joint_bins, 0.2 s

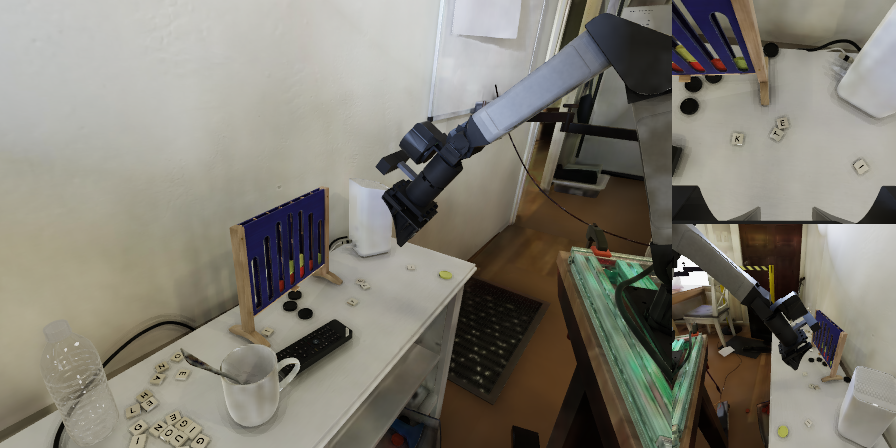R joints -19 112 70 -14 -3 -4, 420 -141 155, 55 -14 -82, -25 -97 0, 44. Camera 318 567 504, 32 -85 -41, -94 -35 0

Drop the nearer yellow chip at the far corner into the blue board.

118 140 141 109 126 119 152
